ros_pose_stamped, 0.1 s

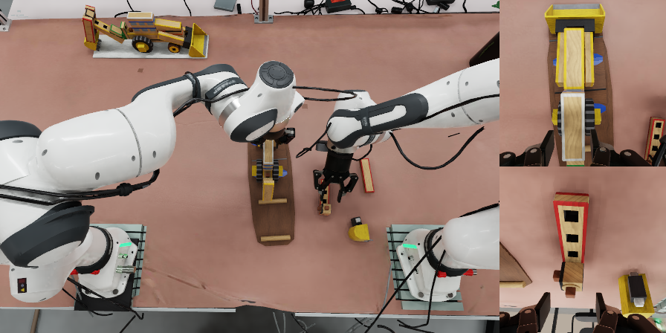R 161 -213 80, -72 8 -69, -9 -100 -3, 54. L 301 -9 210, -1 0 -100, -2 -100 0, 44. Camera -49 27 1057, 31 3 -95, 0 -100 -3
right_pose: {position: {x: 0.1611, y: -0.2131, z: 0.0796}, orientation: {x: -0.919, y: 0.033, z: 0.392, w: 0.032}}
right_gripper: {position: 0.0544}
left_pose: {position: {x: 0.3005, y: -0.0086, z: 0.2096}, orientation: {x: -1.000, y: 0.009, z: 0.003, w: 0.001}}
left_gripper: {position: 0.0444}

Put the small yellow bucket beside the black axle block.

right_pose: {position: {x: 0.1489, y: -0.2605, z: 0.1018}, orientation: {x: -0.924, y: -0.030, z: 0.380, w: -0.008}}
right_gripper: {position: 0.0440}
left_pose: {position: {x: 0.3004, y: -0.0084, z: 0.2095}, orientation: {x: -1.000, y: 0.009, z: 0.002, w: 0.001}}
left_gripper: {position: 0.0445}
